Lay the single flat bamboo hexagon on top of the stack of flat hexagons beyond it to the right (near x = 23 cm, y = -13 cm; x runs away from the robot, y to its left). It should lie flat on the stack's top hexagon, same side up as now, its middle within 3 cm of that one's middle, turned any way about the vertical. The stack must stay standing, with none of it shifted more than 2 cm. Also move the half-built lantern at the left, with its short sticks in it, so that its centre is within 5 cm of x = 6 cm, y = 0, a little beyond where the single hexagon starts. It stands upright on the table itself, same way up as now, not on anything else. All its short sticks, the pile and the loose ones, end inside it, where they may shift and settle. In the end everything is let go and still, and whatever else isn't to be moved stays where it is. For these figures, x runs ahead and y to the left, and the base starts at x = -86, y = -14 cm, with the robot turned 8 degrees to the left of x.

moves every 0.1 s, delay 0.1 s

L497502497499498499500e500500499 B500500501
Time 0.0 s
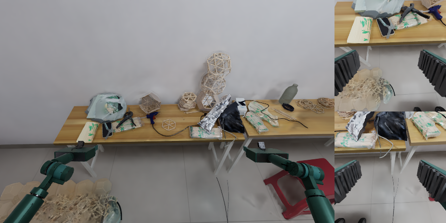C546 R618702366501569572600501497080e617648241 L387701370503569572600499497080e381648245 E500545

R500503499 L492509487495494496500e500500496
R500503498 L484517475491488491500e499500492
L477524462487481488500e498500488
L473527450484476486500e498499485
L472528439482473485500e497499483
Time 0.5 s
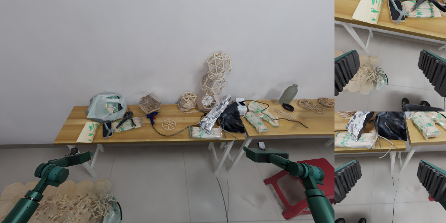C546 R618702366501569572600501497080e617648241 L379709358498579561597487520080e380648241 E500545

L472527431481470485500e497498481
L475524426480468485500e497498481
L479519423480467486500e497497481
L482513424481468489500e497497481
L486508428482471491500e497497483
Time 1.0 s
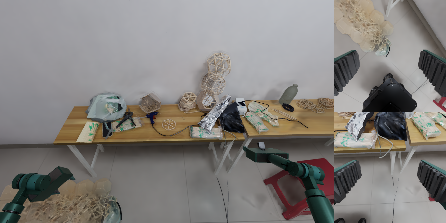C546 R618702366501569572600501497080e617648241 L364721322495596527563482575080e377647232 E500545

L491504436483474493500e497497485
L494501446486478494500e498497488
L497499460490484496500e500498490
L499499476494491498500e500499494
L501500491498497499500e501499498
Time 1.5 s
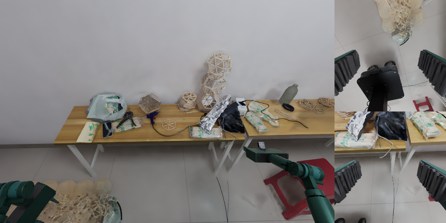C546 R618702366501569572600501497080e617648241 L358722293499600501527500596080e375645225 E500545

L501500498
hold
L502500500
L502501500
L502501500
hold
E650526
E650526
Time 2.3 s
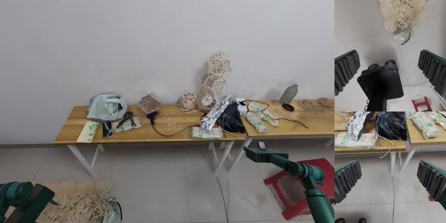C546 R618702366501569572600501497080e617648241 L358722292499600501526500597080e375645224 E503545

E609511
E538501
hold
hold
B505499495
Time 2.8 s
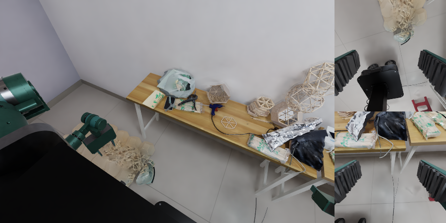C550 R678697293536569563586501450080e617644184 L416717354500600501569500572080e398641286 E530550

B509497489
B514495484
B517494483
B518493481
B518493480
B518493480
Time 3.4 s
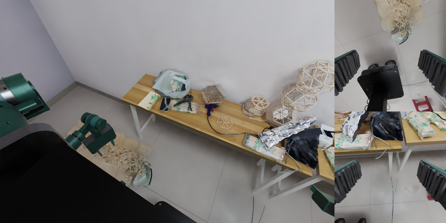C550 R673694295537569562586501448080e609641187 L411714360500600501570500571080e392638293 E530550

B518493480
B518493480
B518494480
B518494480
B518494480
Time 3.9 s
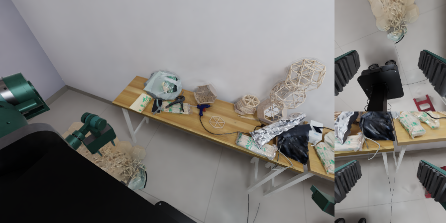C550 R671698290537569562586501449080e609645181 L409718354500600501570500571080e391642286 E530550

B518493480
B518493480
B518493480
B518493481
B518493480
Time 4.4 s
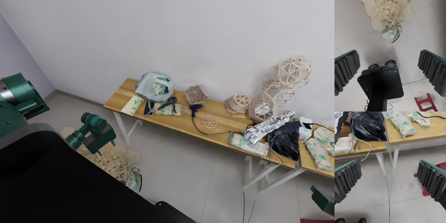C550 R674694293537569562586501449080e611641185 L412715357500600501570500571080e394638290 E530550

B518493480
B519494480
B519494480
B519494480
B518493480
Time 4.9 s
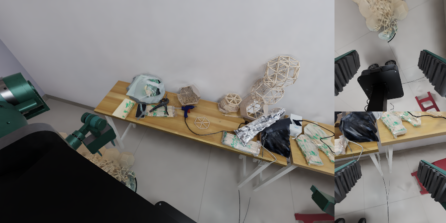C550 R668694294538569561585501447080e603641187 L408715364500600501572500570080e388638297 E530550

B518493480
B518493480
B518493480
B518494480
B518494480
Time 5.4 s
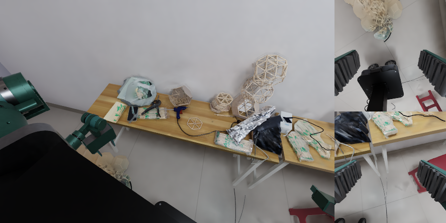C551 R671696286537569562585501448080e608643179 L410717352500600501571500571080e391640285 E530550

B518494480
B518493480
B519493480
B519493480
B519493480
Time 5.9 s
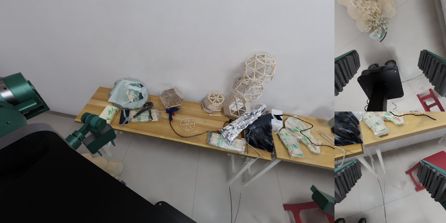C550 R672697294537569562586501448080e609644186 L411717359500600501570500571080e392640292 E530550

B518494480
B518494480
B518494480
B518494480
B518493480
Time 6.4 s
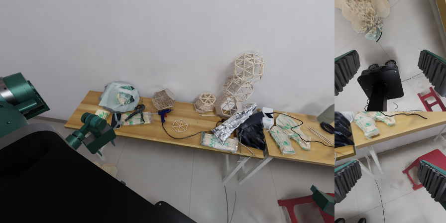C550 R672696293536569562586501449080e610643184 L410716356500600501570500572080e392640288 E530550

B518493480
B518493480
B519494480
B519494480
B519494481
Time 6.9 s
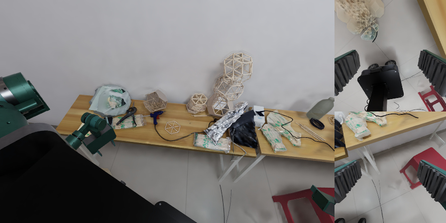C551 R674697292536569562586501449080e613644183 L411718353500600501569500572080e394641286 E530550

B518494481
B518493480
B518493480
B518493480
B518494480
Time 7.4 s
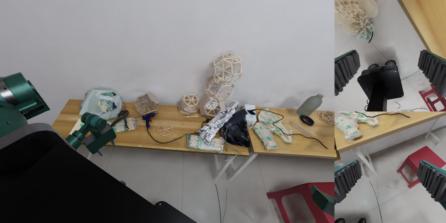C550 R675692290537569562585501448080e612638182 L414712355500600501570500571080e395635288 E530550

B518494480
B518494480
B518494480
B519494480
B519494480
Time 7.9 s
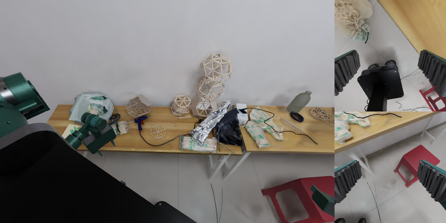C550 R676695294537569562586501448080e613642186 L414715359500600501570500571080e396639291 E530550

B519494480
B518493480
B518493480
B518493480
B518494480
